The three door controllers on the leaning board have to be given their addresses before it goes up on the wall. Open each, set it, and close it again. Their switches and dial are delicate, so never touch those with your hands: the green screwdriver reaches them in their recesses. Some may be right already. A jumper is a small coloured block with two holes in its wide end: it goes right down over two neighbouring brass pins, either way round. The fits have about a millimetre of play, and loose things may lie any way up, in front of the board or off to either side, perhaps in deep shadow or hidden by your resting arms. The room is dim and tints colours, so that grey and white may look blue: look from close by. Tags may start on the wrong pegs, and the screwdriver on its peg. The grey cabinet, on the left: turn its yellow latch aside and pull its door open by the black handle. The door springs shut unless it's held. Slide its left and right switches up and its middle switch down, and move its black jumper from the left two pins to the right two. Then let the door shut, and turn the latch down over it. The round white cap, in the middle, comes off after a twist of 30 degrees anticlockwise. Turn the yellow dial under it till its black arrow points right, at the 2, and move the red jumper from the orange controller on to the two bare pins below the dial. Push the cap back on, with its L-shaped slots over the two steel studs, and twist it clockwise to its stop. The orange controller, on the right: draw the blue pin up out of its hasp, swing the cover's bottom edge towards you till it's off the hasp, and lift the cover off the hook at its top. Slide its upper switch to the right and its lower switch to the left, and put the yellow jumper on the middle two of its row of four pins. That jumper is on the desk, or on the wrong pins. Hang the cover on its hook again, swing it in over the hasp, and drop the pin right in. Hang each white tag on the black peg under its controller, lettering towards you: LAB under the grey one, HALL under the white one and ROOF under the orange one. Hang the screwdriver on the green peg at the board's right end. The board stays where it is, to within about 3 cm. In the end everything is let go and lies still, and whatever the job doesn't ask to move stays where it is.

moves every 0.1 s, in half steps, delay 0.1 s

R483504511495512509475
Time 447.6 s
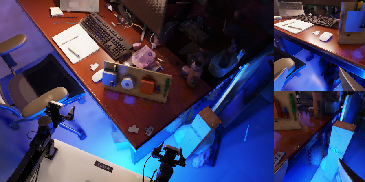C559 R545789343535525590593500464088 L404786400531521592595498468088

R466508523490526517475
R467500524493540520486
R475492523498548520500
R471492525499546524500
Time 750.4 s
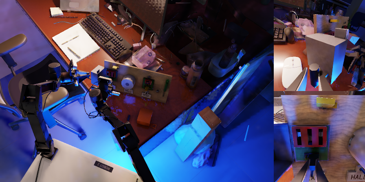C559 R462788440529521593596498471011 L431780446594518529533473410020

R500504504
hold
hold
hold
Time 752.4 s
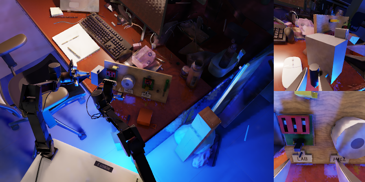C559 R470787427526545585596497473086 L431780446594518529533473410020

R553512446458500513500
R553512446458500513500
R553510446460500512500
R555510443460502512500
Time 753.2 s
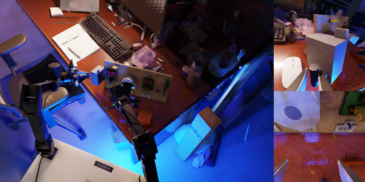C559 R491791409515585551596499473087 L431780446594518529533473410020

R552504442457500511500
R551504440457498511500
R553506439457498511500
R552510438456498509500
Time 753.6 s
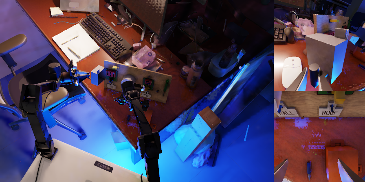C559 R502791399507596525596500472087 L431780446594518529533473410020

R547514440458496508500
R539510447463496509500
R531508455469498508500
R518504469480498504500
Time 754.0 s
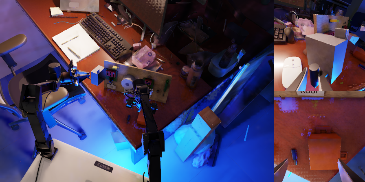C559 R509793392502600507596500473087 L431780446594518529533473410020

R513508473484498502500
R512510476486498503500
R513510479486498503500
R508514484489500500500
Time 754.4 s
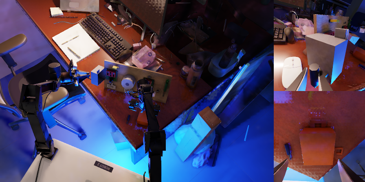C559 R511794389500600501596500474087 L431780446594518529533473410020

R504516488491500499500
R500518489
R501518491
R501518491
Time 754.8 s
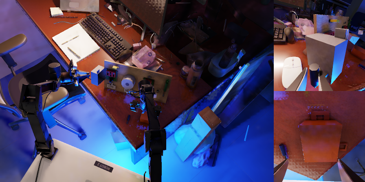C559 R512796388500600498596499473087 L431780446594518529533473410020

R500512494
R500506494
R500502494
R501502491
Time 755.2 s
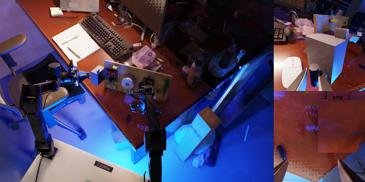C559 R512798388500600498596499474087 L431780446594518529533473410020

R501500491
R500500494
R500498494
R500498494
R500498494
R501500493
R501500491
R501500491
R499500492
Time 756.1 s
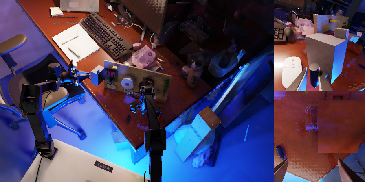C559 R512798388500600498596499474087 L431780446594518529533473410020

R500498494
R500498494
R523496510506500498500
R542494524514500497500
R549492530516502496500
R543492526515502494500
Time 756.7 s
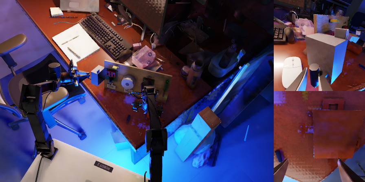C559 R518798392501600504596501472087 L431780446594518529533473410020

R534494519511500495500
R525494514509498496500
R523494510507500497500
R518494508505500496500
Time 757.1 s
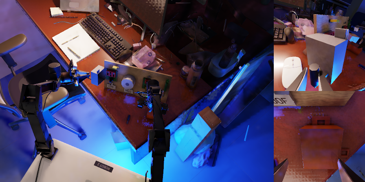C559 R523798396502599511596501472087 L431780446594518529533473410020

R517496506505500496500
R515496505
R512500504504500498500
R510506503
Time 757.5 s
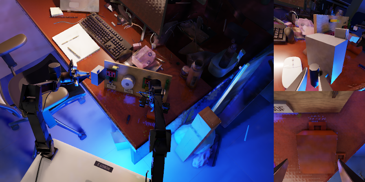C559 R525798398503599514596501472087 L431780446594518529533473410020

R506506500
hold
R502500495
R502500495
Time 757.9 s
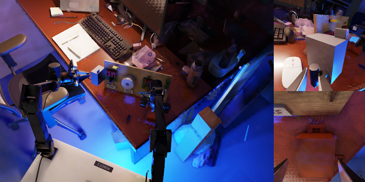C559 R526799398503599514596501472087 L431780446594518529533473410020

R502500495
R500500496
R500500496
R500500496
R500500496
R500500496
R500500496
R500500496
R500500496
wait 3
R502512499
R502522499
R502524504
R501514508
R503512507
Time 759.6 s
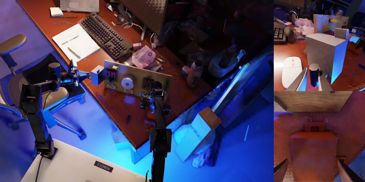C559 R526802397503599514596501472087 L431780446594518529533473410020

R502516506504500498500
R502520504
R502518506
R503514507
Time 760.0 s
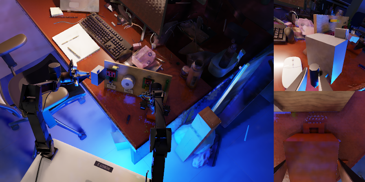C559 R526806397504599515596500472087 L431780446594518529533473410020

R502512506
R502508506
R502504504
R502502504
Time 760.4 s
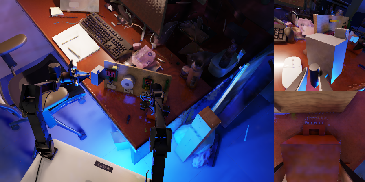C559 R526807398504599515596501472087 L431780446594518529533473410020

R502504504
R502504504
R502502504
R502502504
R502504504
R502504504
R502502504
R502502504
R502502504
R502504504
R502504504499500498460
R502502504499500498460
R501502502500500500460
